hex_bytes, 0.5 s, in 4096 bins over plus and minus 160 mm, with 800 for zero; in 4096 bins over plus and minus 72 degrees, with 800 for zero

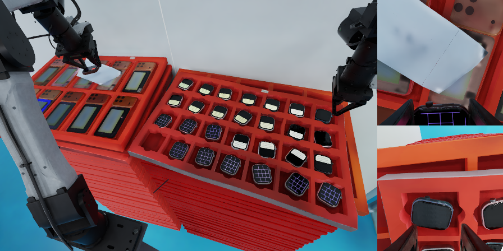R 343 440 378, -1 100 -1, -40 -1 -92, 39. L -368 342 566, 1 96 26, 100 -2 4, 48. Camera 465, -11 77 62, 99 14 0

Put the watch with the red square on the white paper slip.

8008008007FE8048049A48077FF80D8057FF8029C9
